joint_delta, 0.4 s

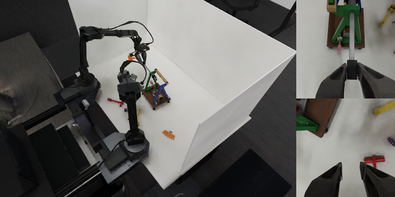R joints 63 13 22 -13 48 141, 207 52 140, 20 7 -98, -91 -36 -21, 28. L joints -3 13 10 -41 75 109, 386 148 219, -8 -62 -78, -99 12 0, 15. Camera -222 -696 1231, 36 46 -81, 79 -61 0

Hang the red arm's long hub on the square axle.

R545568470555500449501 L500500500500500500485
